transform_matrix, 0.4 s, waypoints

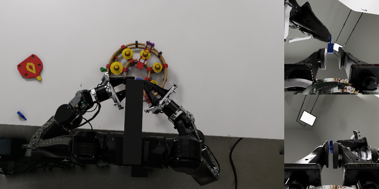R 249 -13 261, 63 76 17, -58 61 -54, 7. L 247 33 278, 46 -89 -1, 82 43 -39, 26. Camera 10 -17 1560, 15 1 -99, 7 -100 0
right matrix: 0.509 -0.584 0.632 0.249 -0.240 0.609 0.756 -0.013 -0.827 -0.537 0.170 0.261; gripper: 0.007
left matrix: -0.353 0.815 0.459 0.247 -0.173 0.425 -0.888 0.033 -0.919 -0.393 -0.009 0.278; gripper: 0.026

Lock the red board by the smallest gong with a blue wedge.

right matrix: 0.509 -0.584 0.633 0.249 -0.240 0.610 0.756 -0.013 -0.827 -0.536 0.170 0.261; gripper: 0.000
left matrix: -0.354 0.815 0.460 0.252 -0.170 0.427 -0.888 0.022 -0.920 -0.392 -0.013 0.278; gripper: 0.027
